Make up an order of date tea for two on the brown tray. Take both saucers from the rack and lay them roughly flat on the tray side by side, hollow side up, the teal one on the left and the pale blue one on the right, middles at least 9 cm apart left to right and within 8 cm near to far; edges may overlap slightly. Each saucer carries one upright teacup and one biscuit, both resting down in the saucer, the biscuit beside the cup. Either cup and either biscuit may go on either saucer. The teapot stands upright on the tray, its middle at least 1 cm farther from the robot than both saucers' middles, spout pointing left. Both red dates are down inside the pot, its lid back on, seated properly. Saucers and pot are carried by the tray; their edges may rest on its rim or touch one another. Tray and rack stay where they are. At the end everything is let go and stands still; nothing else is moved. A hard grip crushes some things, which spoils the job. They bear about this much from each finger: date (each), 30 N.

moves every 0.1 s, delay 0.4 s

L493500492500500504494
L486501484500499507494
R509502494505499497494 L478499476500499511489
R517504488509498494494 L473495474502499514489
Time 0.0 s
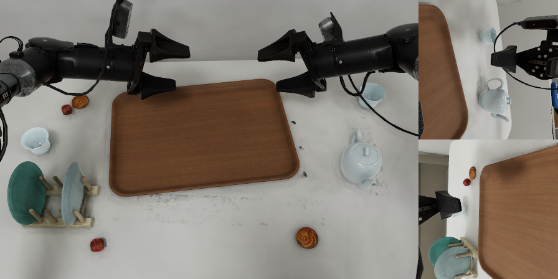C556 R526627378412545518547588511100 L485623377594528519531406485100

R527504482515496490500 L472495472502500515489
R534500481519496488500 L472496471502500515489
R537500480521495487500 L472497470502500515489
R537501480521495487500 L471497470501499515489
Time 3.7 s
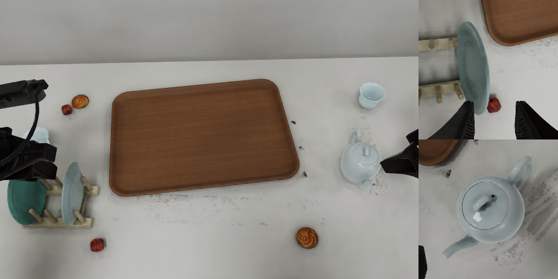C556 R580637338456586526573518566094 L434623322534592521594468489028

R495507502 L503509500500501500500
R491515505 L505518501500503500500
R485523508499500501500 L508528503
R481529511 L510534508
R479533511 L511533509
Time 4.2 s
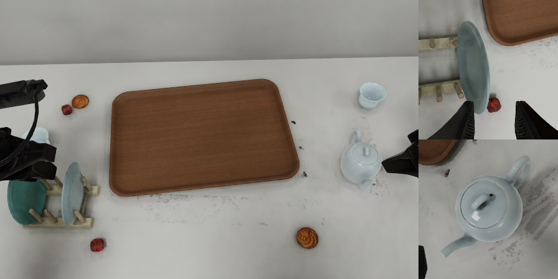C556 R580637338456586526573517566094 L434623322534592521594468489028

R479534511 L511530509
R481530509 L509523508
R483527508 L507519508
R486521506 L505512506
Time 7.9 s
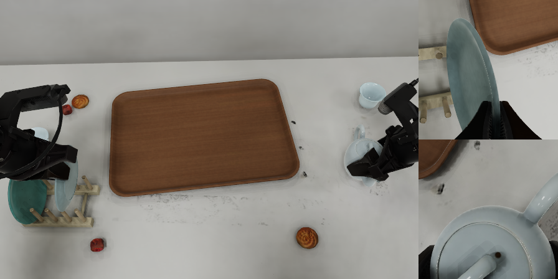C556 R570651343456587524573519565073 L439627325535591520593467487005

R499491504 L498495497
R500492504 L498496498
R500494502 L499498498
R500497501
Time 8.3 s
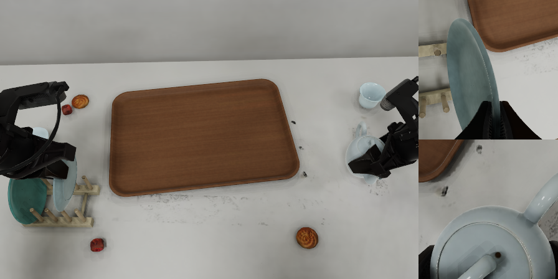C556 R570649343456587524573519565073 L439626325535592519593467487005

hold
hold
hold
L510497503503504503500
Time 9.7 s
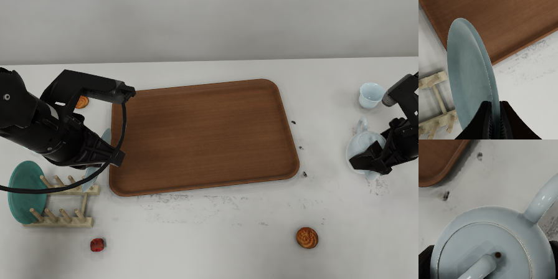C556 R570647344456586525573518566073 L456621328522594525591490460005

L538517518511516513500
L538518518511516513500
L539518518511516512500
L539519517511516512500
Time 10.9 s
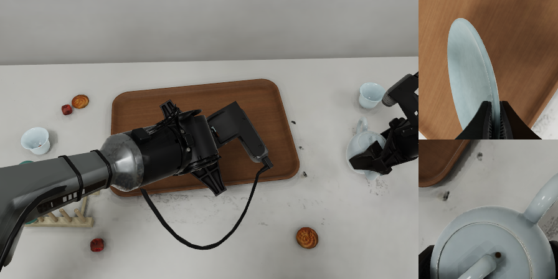C556 R570647344456586525573518566073 L493637342500586551548545425005

L534520513509515514500
L524515509506511511500
L519514507505510509500
L517514507505509508500
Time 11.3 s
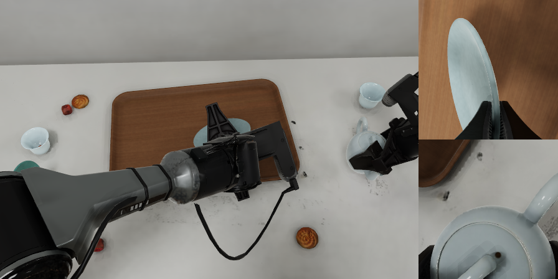C556 R570647344456586525573518566073 L507643346500580560527558423005

L517514507505508508500
L515513505504507507500
L509513503503505506500
L505513502502503504500
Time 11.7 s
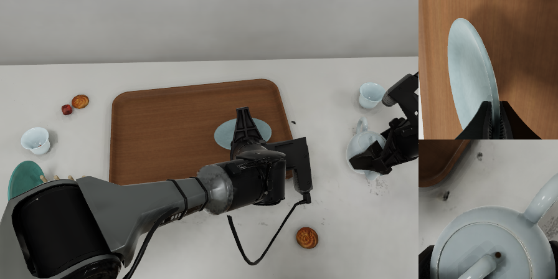C556 R570647344456586525573518566073 L516648349500575566511566425005

L502513501501502503500
L502512501
L503512501
L503512501501502501500
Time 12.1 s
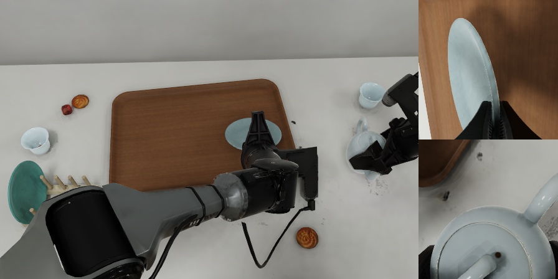C556 R570647344456586525573518566073 L520652350500572569503569428005

L503511501
L504508500
L503507499
L503506499
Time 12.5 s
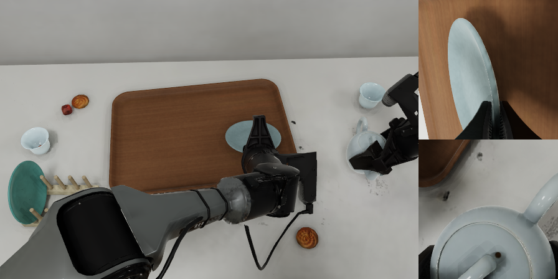C556 R570647344456586525573518566073 L520655351499572569501569428005

L503505499
L503505499
L503505499
L502504499
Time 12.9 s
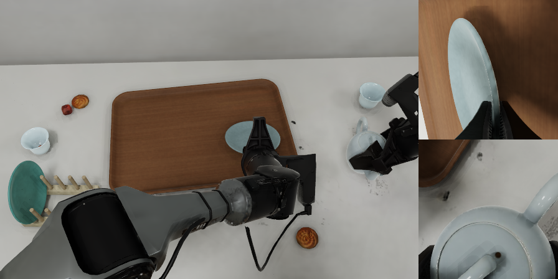C556 R570647344456586525573518566073 L520656351499571570500570429005

L501502500
hold
hold
hold
hold
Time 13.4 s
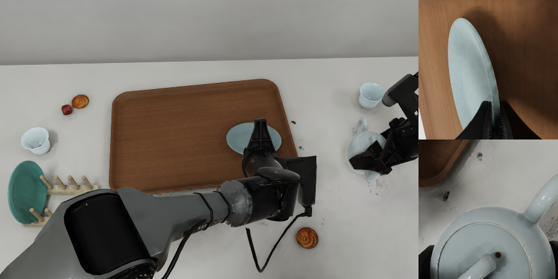C556 R570647344456586525573518566073 L521657351500571570499570429005

hold
hold
L500501500500500501518
L500501500500500501518
L500500500500500500510
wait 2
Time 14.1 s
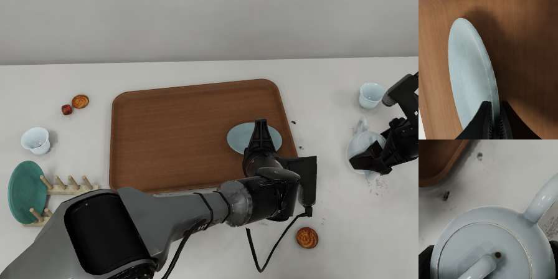C556 R570647344456586525573518566073 L521657351500571570499570429008

hold
L501499491
L501499481
L501491475
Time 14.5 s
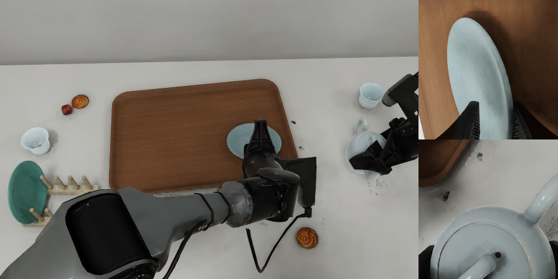C556 R570647344456586525573518566073 L521657351500571570499570429021

L501482475
L499473480
L496469484
L486471486499494499506
L478474486498492499506
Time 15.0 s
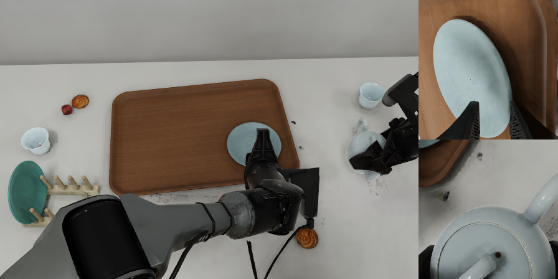C556 R570647344456586525573518566073 L522657345501572570498570428021

R490494504500503501500 L466482487497488497500
R480489508500507501500 L458488488497484495500
R472483513500511501500 L454491489498482494500
R468481517501513500500 L451492491498480493500
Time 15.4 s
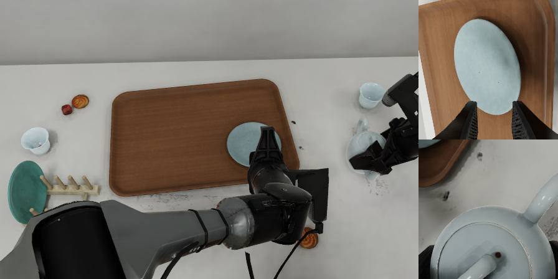C556 R570647344456586525573518566073 L522647340501571571500571429025

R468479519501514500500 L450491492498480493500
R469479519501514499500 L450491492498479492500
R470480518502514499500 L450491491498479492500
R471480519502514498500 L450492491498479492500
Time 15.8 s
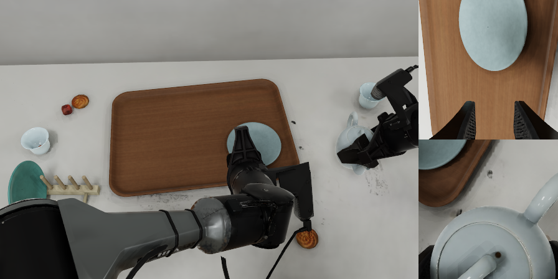C556 R562643346456586527577520561073 L511642336496572569513569429027

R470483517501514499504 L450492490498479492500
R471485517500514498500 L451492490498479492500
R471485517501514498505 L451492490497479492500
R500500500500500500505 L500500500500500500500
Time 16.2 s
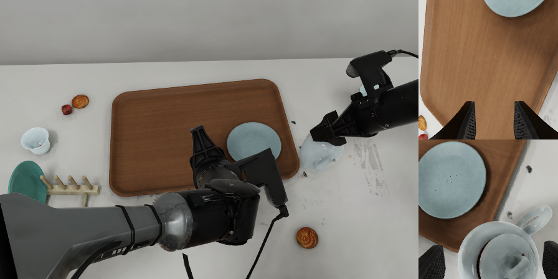C556 R550636352460585533585521549068 L496639334488574567533566432027

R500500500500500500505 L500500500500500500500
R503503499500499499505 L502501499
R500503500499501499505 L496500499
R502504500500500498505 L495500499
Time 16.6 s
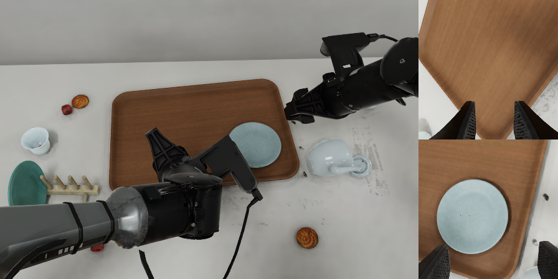C556 R539629356464585538590521538060 L483636332483576563550562439027

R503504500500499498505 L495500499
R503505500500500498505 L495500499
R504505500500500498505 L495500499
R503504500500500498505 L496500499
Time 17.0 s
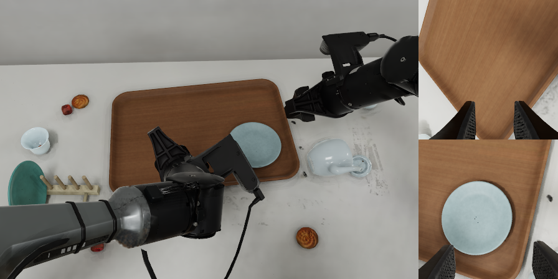C556 R539629356463585538590523537053 L484636333483576563549562439027

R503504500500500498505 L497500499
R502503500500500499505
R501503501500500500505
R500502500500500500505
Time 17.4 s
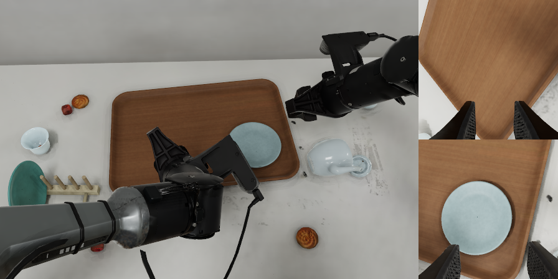C556 R539629356463585538590522538046 L484636332483576563549562438027

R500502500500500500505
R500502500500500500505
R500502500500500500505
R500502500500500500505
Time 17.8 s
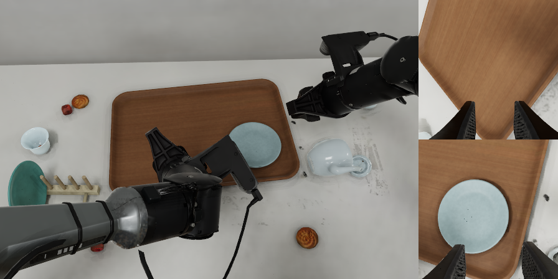C556 R539629356464585538590521539039 L484636332483576563549562439027

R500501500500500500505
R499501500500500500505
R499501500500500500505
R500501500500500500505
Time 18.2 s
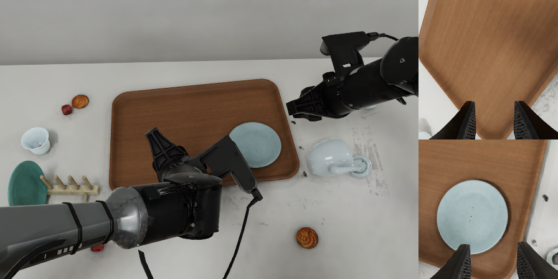C556 R540629356464585538590520538031 L483636332483576563549562439027

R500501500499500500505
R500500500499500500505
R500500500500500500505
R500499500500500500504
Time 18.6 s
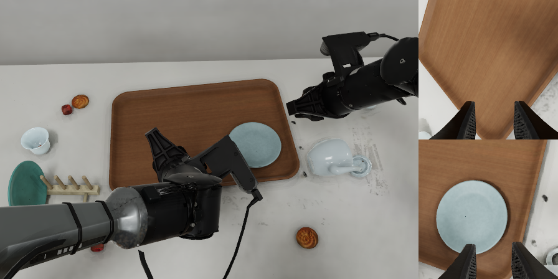C556 R540629356465585538590520538024 L483636332483576563549562439027

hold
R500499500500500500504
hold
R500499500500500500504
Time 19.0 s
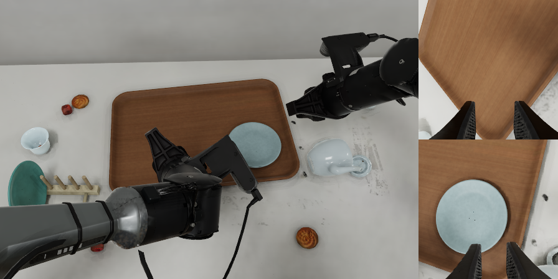C556 R540630356465585538590521538016 L483636332483576563549562439027

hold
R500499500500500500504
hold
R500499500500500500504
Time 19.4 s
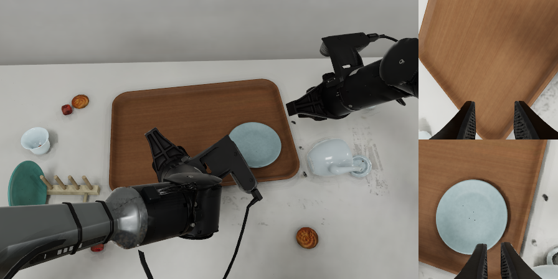C556 R540630356465585538590521538009 L483636332483576563549562439027

hold
R500499500500500500504
hold
R510503496497504503540
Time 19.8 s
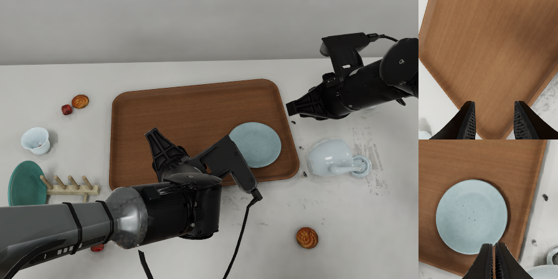C556 R540630356465585538590521538001 L483636332483576563549562439027

R519507493493508505540
R529511489489513508540 L494501498499497500500
R534514486488515510540 L489502496499495500500
R532513486487517511540 L476499494498490498500
R528510487487517512525 L466495493498486495500
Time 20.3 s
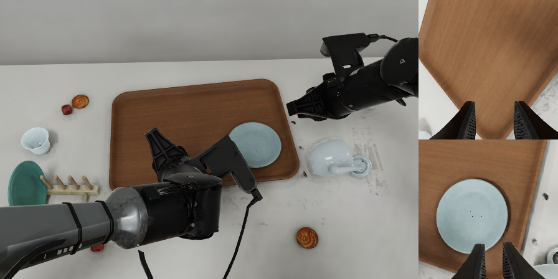C556 R541630356464586537591522536022 L483636332483576563549562439027

R523508488487517512509 L459492492499483493500
R520508488486517512500 L458492491499482493500
R518509489485517512500 L459493491499482493500
R516510489485518512500 L459493491498482492500
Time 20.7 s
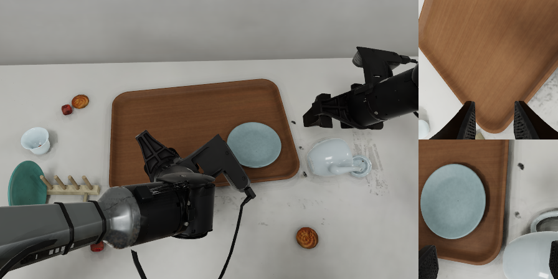C556 R551634353462586533592534517082 L478636331479577561554560442027

R515511490485518512500 L459493491498482492500
R513510490485518513500 L459492490499482492500
R512510490485518513500 L460493490499483493500
R512510490485517513500 L460493490499483493500
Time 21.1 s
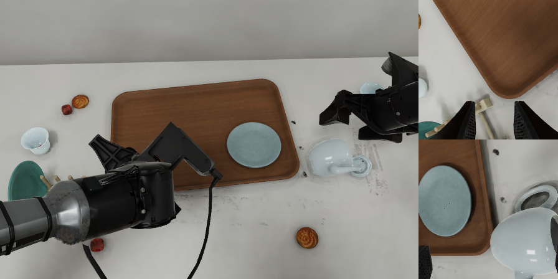C556 R558635350457586529589546494087 L464632328474579555570555454027

R511510491484517513500 L459493491498483493500
R511510491484517513500 L459493491498483493500
R511508492485518512500 L460493491498484493500
R511507493486518512500 L460493490498485493500
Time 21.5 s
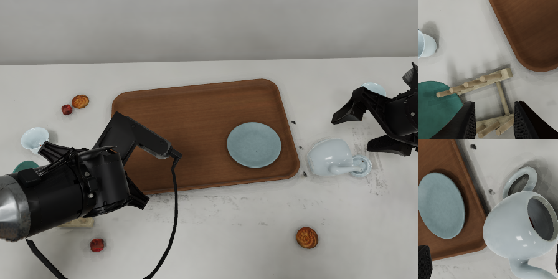C556 R563637348452584526579554470087 L450629325470583548583547470027

R510506494487517512500 L463494491498487494500
R508506494488515511500 L468495492498489495500
R506506493489512510500 L475496494498492496500
R503505494492508507500 L485498496499496498500
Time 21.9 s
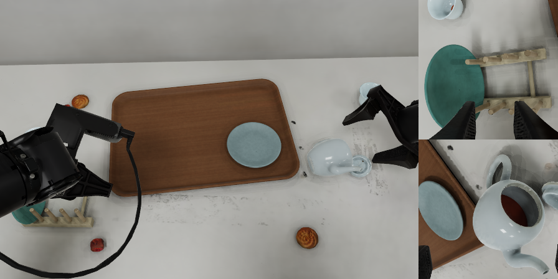C556 R567639346447582523564556448087 L435626323468586540591539488027

R502505495493506506500 L488498497499497498500
R502504495494506505500 L489498498499497498500
R503504496495506505500 L489498498499497498500
R503503497495506505500 L491498499
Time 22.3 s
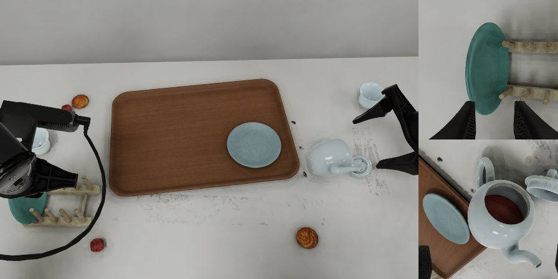C556 R570640345443579522550555433087 L424624320468588535594533502027

R502504496495505505500 L492498500499499499500
R501504496495505505500 L492498500499499499500
R501503496496505505500 L493498500500499499500
R501503496496505504500 L493497501500499499500
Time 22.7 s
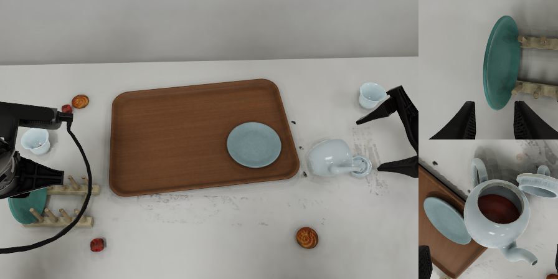C556 R571641344441578522544553428087 L420624319468589532595531507027

R501503496497503504500 L496497501
R500503495497502503500 L499498502
R499504495497501503500 L501498503
R498503496498501503500 L501498503
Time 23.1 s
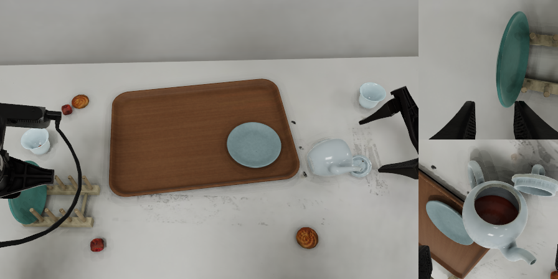C556 R572641344440577522539552424087 L417623318468590530595530510027

R498503496498501502500 L501498503
R499503496498501502500 L501498503
R499503497 L501498503
R499502498 L501499503
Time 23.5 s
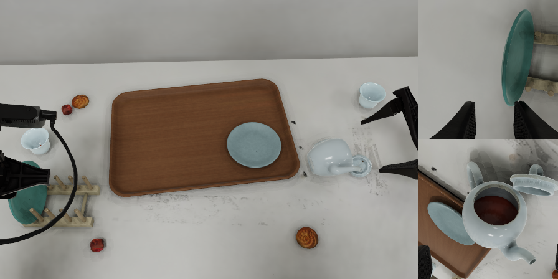C556 R572641344440577522537552423087 L416623318469590529595529511027

L501499502
hold
hold
hold
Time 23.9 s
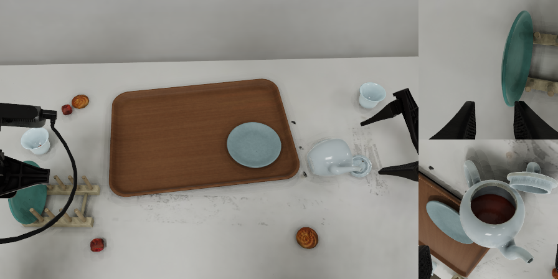C556 R572642343439576521536551422087 L416623318469590530595530510027

hold
R493509501497505504500 L499509505500500499500
R486517503494510507500 L498518509
R480525506494510507500 L496529512
R478527510496509504500 L494536512
R478526511499505501500 L492536510
R479524512 L491532509
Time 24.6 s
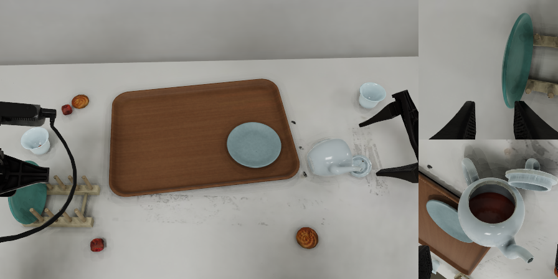C556 R571643343437574521532550420087 L416623319469590530595529510027

R484520510 L493525507
R487516509 L495520505
R490514507 L497513503
R491513506 L498509501
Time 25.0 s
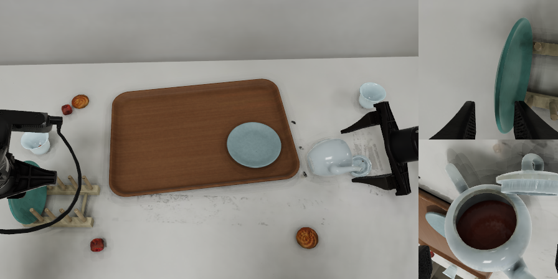C556 R563652345434571523521547414087 L414633322470591530595528510027

R494509505 L498506499500500500492
R497505504 L498505499500500500492
R499503502 L498505499500500500486
R500502502 L499505499500500500487
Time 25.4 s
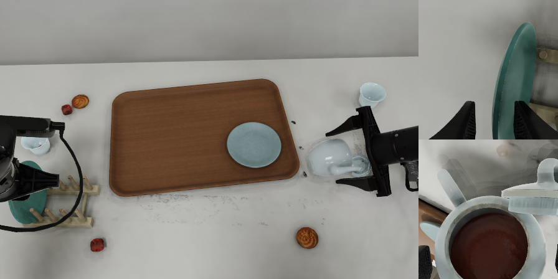C556 R558657347434571523520547414087 L413638324470591530595528510027

R500501502 L499504499500500500490
R500502502 L500502499500500500494
L500502499
L500502499
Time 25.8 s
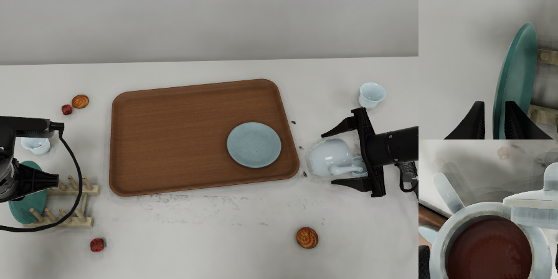C556 R557658347434571523520547414087 L412639324470591531596528510011

L500501499
R500500500500499500492
R500499500500499500492
R500499500500499500485
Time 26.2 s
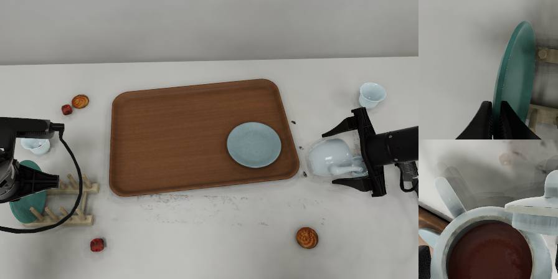C556 R558659348435572524521547415087 L412639324470590531596528511004

R500499501500499500485
R500499501500500500485
R500499500500500501485
R500499500500500501492
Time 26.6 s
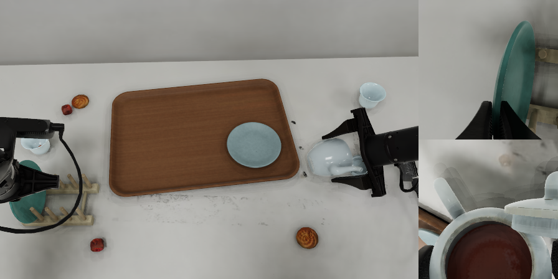C556 R558659348435572524521547415077 L412639324470590531596528511004

R499499500500500501492
R499499500500499501492 L500493499
R499500500 L500486499
R499494499 L499475499
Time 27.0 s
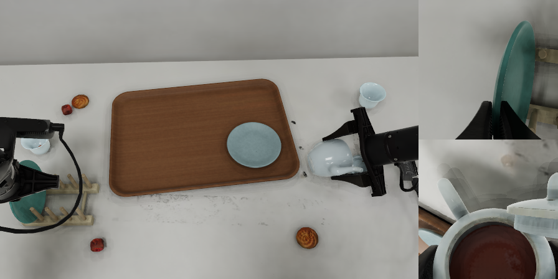C556 R558659348435572524522548415072 L412639324470590531596528511004

R499490499 L499467500
R499489499499501500490 L500466502
R499481501 L501467503
R498473504 L501466503
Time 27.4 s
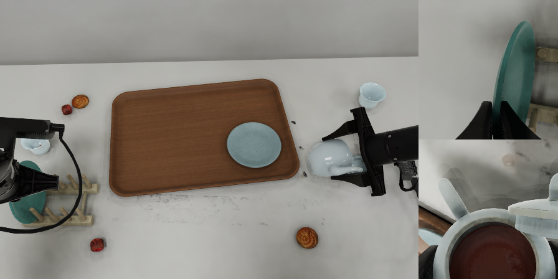C556 R557659348435572524522548415072 L412639324470591530595528510004

R497472505 L501472503
R497474505 L502480503
R497478505 L502487502
R498480505 L502489503
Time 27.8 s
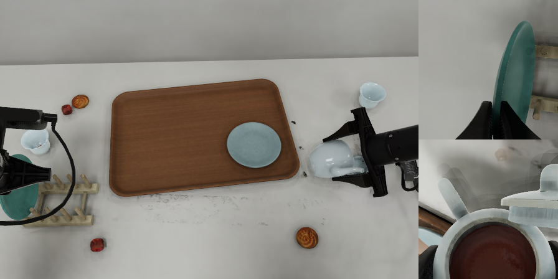C556 R558658347435573522522545414072 L412631323470591529595529510004

R498481505 L502489503
R498484504 L502488503
R499486504 L501491503
R499488504 L501494501
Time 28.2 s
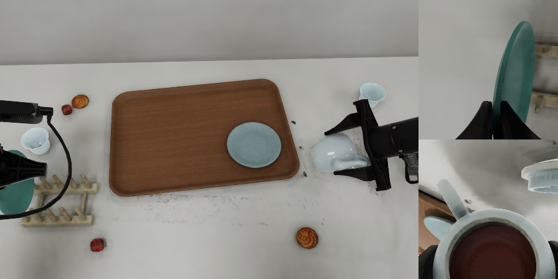C556 R557653347436573522522545413072 L412628323470591528595529510004

R499488504 L500498501
R499488504
R499488504
R499490503
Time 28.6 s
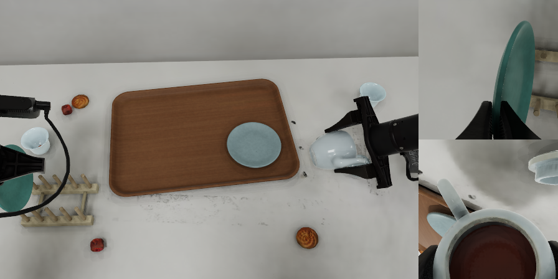C556 R557652348436573521522545413072 L412626324470590530595528511004

R499494502
R500497501
hold
hold
